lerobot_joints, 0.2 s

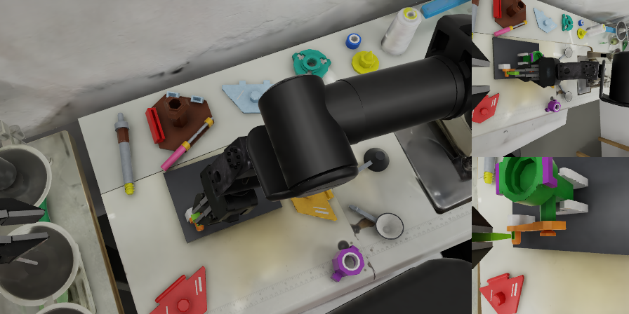R joints -66 -32 80 -121 119 -70 -6, 313 34 103, 1 47 -88, -100 3 0, 10. L joints 11 84 24 -131 48 31 -73, 318 223 334, -6 -71 -70, -100 8 0, 21. Camera 148 47 799, 32 -14 -94, -39 -92 0
{"right_j1.pos": -65.8, "right_j2.pos": -31.6, "right_j3.pos": 79.7, "right_j4.pos": -121.5, "right_j5.pos": 118.5, "right_j6.pos": -69.6, "right_j7.pos": -6.2, "right_grip.pos": 9, "left_j1.pos": 10.8, "left_j2.pos": 84.4, "left_j3.pos": 24.1, "left_j4.pos": -130.6, "left_j5.pos": 48.0, "left_j6.pos": 30.9, "left_j7.pos": -72.6, "left_grip.pos": 19}

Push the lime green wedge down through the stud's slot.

{"right_j1.pos": -65.6, "right_j2.pos": -31.6, "right_j3.pos": 80.0, "right_j4.pos": -121.3, "right_j5.pos": 119.0, "right_j6.pos": -69.1, "right_j7.pos": -6.2, "right_grip.pos": 0, "left_j1.pos": 10.8, "left_j2.pos": 84.4, "left_j3.pos": 24.1, "left_j4.pos": -130.6, "left_j5.pos": 48.0, "left_j6.pos": 30.9, "left_j7.pos": -72.6, "left_grip.pos": 20}
